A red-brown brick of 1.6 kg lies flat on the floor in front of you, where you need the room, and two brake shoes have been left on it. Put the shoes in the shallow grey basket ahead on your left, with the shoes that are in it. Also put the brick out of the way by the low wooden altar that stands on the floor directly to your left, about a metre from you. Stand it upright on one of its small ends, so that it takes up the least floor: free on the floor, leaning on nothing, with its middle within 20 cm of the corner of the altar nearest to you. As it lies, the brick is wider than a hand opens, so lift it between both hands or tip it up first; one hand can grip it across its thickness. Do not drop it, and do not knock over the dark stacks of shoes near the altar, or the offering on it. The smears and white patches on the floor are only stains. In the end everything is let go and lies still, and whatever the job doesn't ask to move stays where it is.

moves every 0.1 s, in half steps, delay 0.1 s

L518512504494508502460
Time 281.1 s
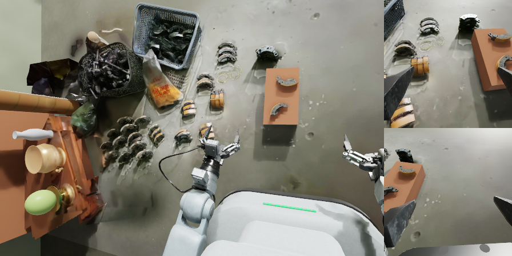C566 R549692253489561579598496517102e580615111 L446691260511557581599500487101e419619114

L535524509489518506460
L562536518483532511465
L579550520475540514483
L592552527474546515494
L597554531474548515500e439570646
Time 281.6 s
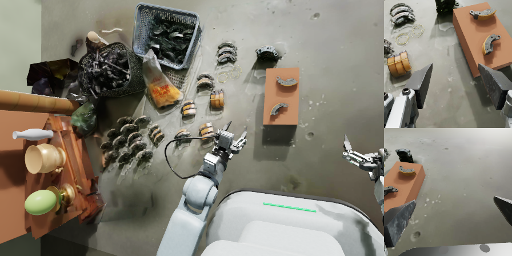C566 R549692253489561579598496517102e580615111 L463703262525573563591504459058e407626133

L592552530475546514500e352522733
L585550528477544513500
L552550518482540519500e371444781
L535546513485532517500e440448720
L511526511494518512500
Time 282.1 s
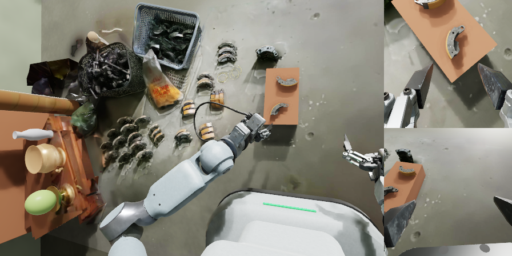C566 R549692253489561579598496517102e580615111 L483713266535585540575500434058e385628177

L499508508499506506500
L496504498
L496502501
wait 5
L506514508
L511528517
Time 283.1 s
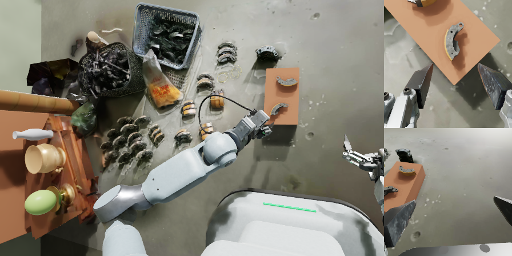C566 R549692253489561579598496517102e580615111 L484716268534587536571501430058e383625191

L516538523
L515544526e519508544
L516544523e517504548
L513540523
L512534516
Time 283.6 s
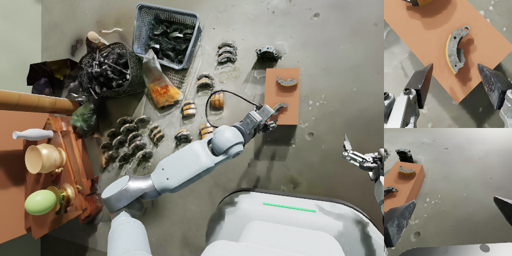C566 R549692253489561579598496517102e580615111 L488726273534587536571501430058e388628198

L513530513
L506518508e507498522
L504506505e500494520
L498500504501500502460
L500500503503500500460
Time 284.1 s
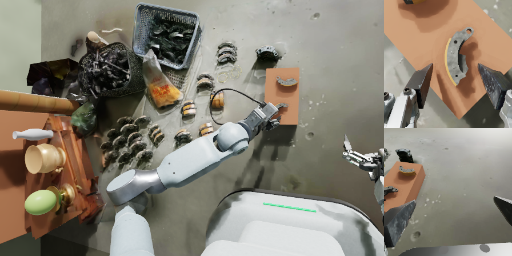C566 R549692253489561579598496517102e580615111 L490730275534587536571501430053e390629201

L502500499502500499460
L500500500500500500470
L500500500500500500472
L500500500500500500472
L500500500500500500472
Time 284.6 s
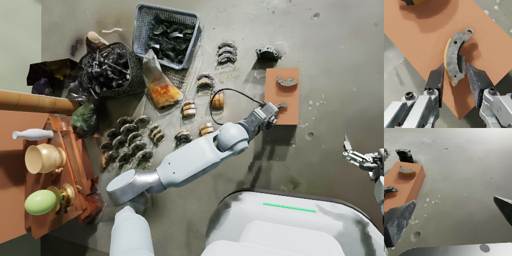C566 R549692253489561579598496517102e580615111 L490730275534587537571502430028e389628201

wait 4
L497476502501494502490
L492452506503488500490
L482416516505480496490
L467398523505474496490e464468490
L437408543506470498490e458454497
L420428560509470498490
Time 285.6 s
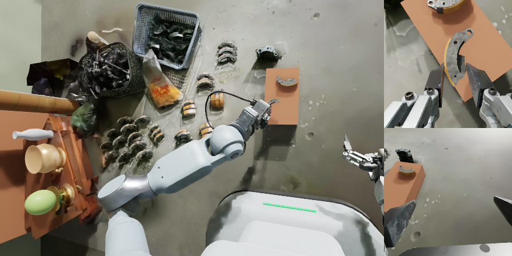C566 R549692253489561579598496517102e580615111 L482716278527586542582502443028e385625198

L397454572509468498490
L387472572506466498490
L378484571506466501490e470460498
L375484574506464501490e474462502
L375484577506466501490
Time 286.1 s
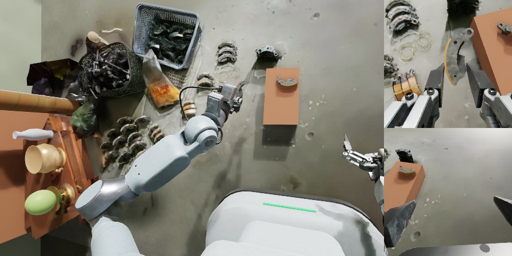C566 R549692253489561579598496517102e580615111 L454707295514584552595503469028e376616196

L376484578507466499490
L373488578508464501490
L373490578507464499490
L373492578506464501490
L369492579506464501490
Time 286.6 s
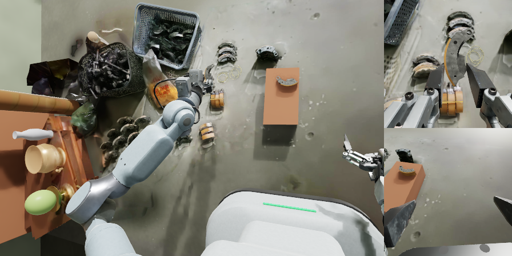C566 R549692253489561579598496517102e580615111 L418705313496582558600504502028e374612197

L373498578507464499490
L372506576507464499490
L375514574507464499490
L373518575506462501490
L389524566504468499490
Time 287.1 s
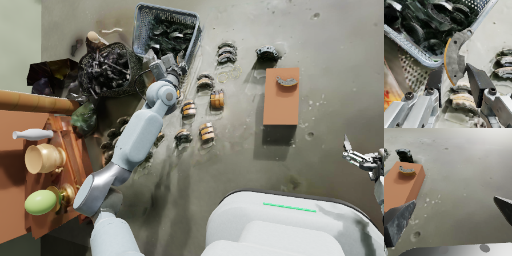C566 R549692253489561579598496517102e580615111 L390707329480579558595502530028e378615202

L401524561504474499490
L422538550504486502490
L443546544501494502490
L463562531
L472566529
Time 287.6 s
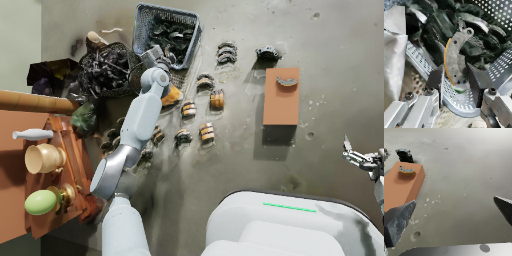C566 R549692253489561579598496517102e580615111 L372717341473578556591501542028e388621213

L480556523
L482542516
L481530515
L485526514
L492514509
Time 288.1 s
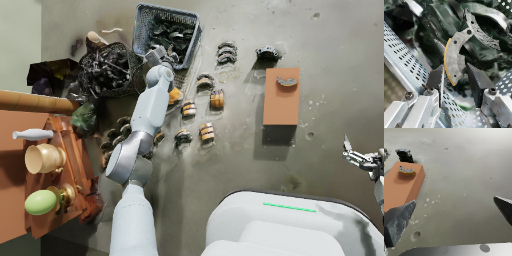C566 R549692253489561579598496517102e580615111 L369730346473578556590501543028e398624223

L491502505
L494496505
L499496506
L501496504
L501496504
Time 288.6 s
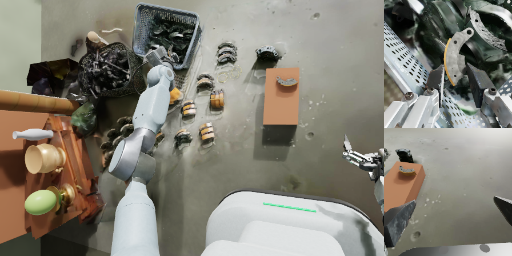C566 R549692253489561579598496517102e580615111 L368731347472578556590501543028e400624225

L501496504
L501496504
L501496504
L501496504
L501496504
L501496504
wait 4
L502500499500500500517
L502500499500500500517
L500502497500500500515
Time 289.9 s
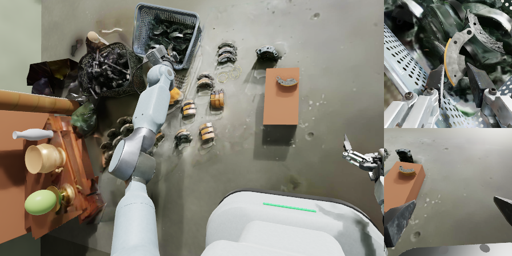C566 R549692253489561579598496517102e580615111 L369730348472578556590501543039e400624225

L496504495500500500506
L496504495
L498506494
L498506494
L502486483
L506466472
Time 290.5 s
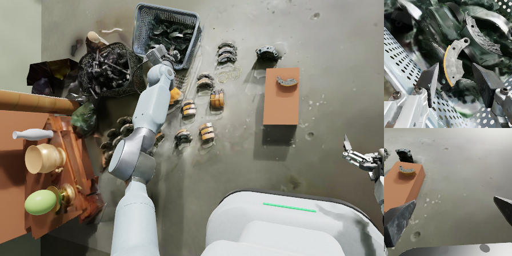C566 R549692253489561579598496517102e580615111 L368728347471578556590502543044e397623223

L519440463
L539428455
L561426455
L578434457
L607452458494494489500
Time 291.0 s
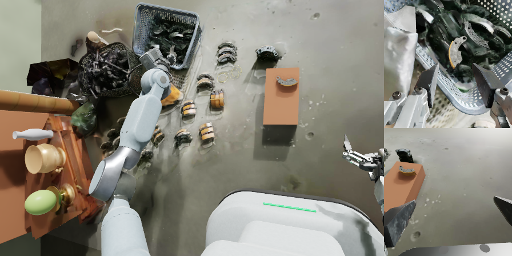C566 R549692253489561579598496517102e580615111 L373713338470577556590502544044e386621211

L618466457489482483500
L635474462487476477500e542546498
L636480460486472475500e558554506
L637486462488470474500
L630488463486470475500
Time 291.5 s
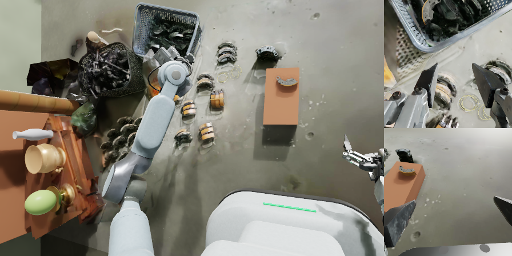C566 R549692253489561579598496517102e580615111 L402706326473587541578495562044e392628208

L631494460486470475500
L630494465486470475500
L631498464486470475513
L630500465486470475513
L630506463484470477510
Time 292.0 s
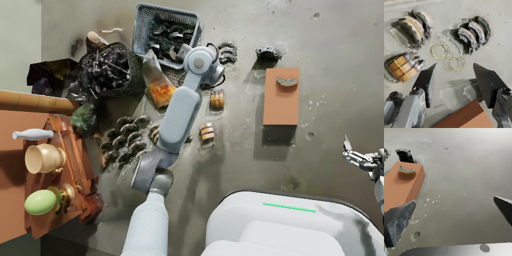C566 R549692253489561579598496517102e580615111 L434706315483596523556490582050e409637215

L627510462484470477500
L623516463484472477500
L617518462484472479500e519482541
L623524460483470478500e538496529
L620526463484472479500
